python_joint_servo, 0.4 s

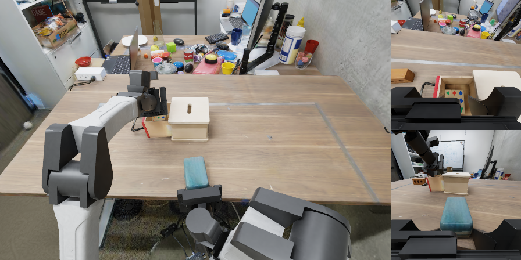R joints 58 120 34 72 49 9, 320 29 10, 98 14 -15, 15 -99 2, 70. L joints -5 130 110 -17 1 -9, 603 187 90, 78 -9 -62, 0 -99 13, 62. Camera 13 24 621, 69 2 -73, 2 -100 -1
right.servo_j([1.011, 2.093, 0.601, 1.258, 0.855, 0.162])
right.gripper.move(0.070)
left.servo_j([-0.089, 2.276, 1.912, -0.305, 0.019, -0.158])
left.gripper.move(0.062)

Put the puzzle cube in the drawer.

right.gripper.move(0.030)
left.gripper.move(0.057)
